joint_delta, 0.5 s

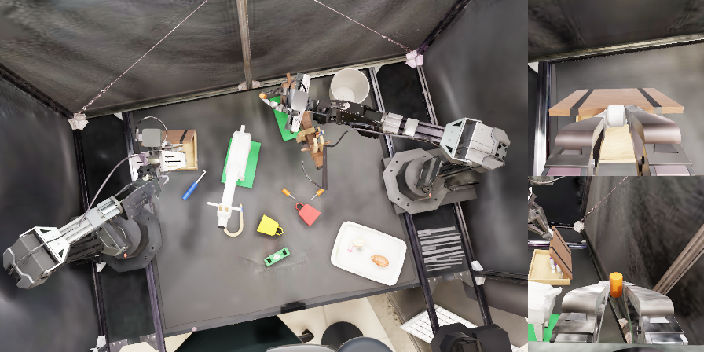R joints -33 -4 25 -65 -3 45, 284 -27 289, 48 82 -33, 87 -38 31, 13. L joints 30 -25 55 -130 -47 95, 241 291 149, 63 -10 -77, -16 -99 -1, 16. Camera -89 61 1346, 15 -4 -99, -19 -98 1

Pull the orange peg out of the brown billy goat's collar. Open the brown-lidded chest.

R664524414704775311487 L588547423467535597490
